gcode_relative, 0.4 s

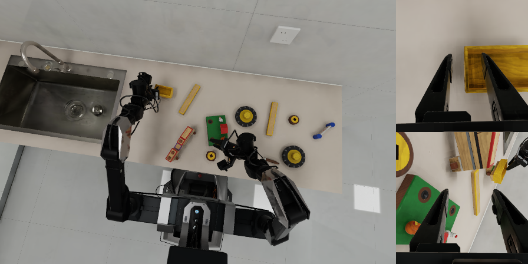R 351 -38 124, 24 83 -50, 30 43 85, 47. L 606 306 84, 76 -8 -65, -10 -100 1, 29. Camera 239 20 950, 18 3 -98, 13 -99 -1

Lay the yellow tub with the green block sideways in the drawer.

T1 G91 G1 X0.0 Y0.0 Z0.0 A0.0 B0.0 C0.0 S47.5
T2 G91 G1 X5.2 Y0.1 Z-11.5 A0.0 B0.0 C0.0 S28.1
